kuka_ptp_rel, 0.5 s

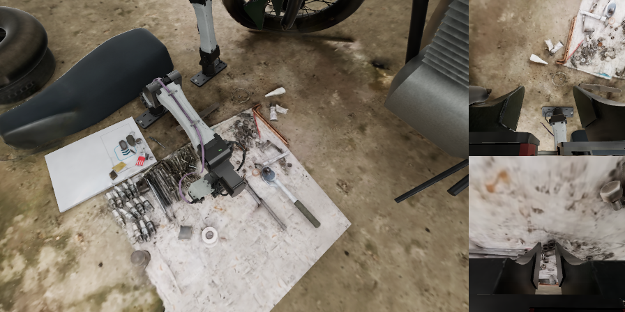R joints -8 136 114 -67 2 89, 463 -201 18, 1 -4 -100, -99 13 -2, 24. L joints 10 87 125 -90 4 10, 281 209 362, 61 4 -79, 0 -100 -5, 87. Camera 667 -390 772, -30 34 -89, 74 67 0

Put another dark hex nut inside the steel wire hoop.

R: PTP_REL {A1 0.02, A2 -1.63, A3 -0.66, A4 0.25, A5 -0.04, A6 0.02}
R: GRIP(24.5)
